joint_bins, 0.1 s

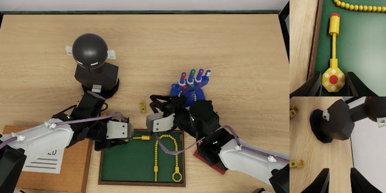R joints 35 87 27 42 -14 -71, 310 -39 137, 61 73 -31, 48 -4 88, 26. L joints -30 97 41 -11 34 51, 230 61 27, 0 -64 -76, -100 -1 2, 32. Camera 6 -1 871, 40 -1 -92, -1 -100 1

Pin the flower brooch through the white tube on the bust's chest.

128 128 128 128 128 128 72 128 128 128 128 128 128 92
